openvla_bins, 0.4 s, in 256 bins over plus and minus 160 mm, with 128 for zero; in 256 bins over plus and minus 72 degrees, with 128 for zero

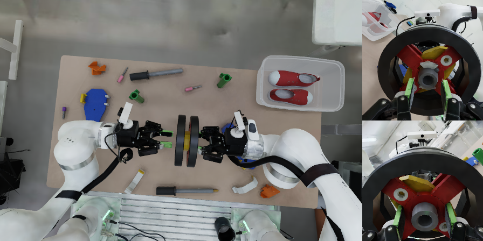R 36 69 607, -100 -9 0, 6 -67 74, 59. L -39 62 607, 100 8 0, -6 69 -72, 39. Camera 819, 0 -5 -100

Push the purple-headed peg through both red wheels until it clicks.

128 128 128 128 128 128 56 114 126 128 128 128 128 103
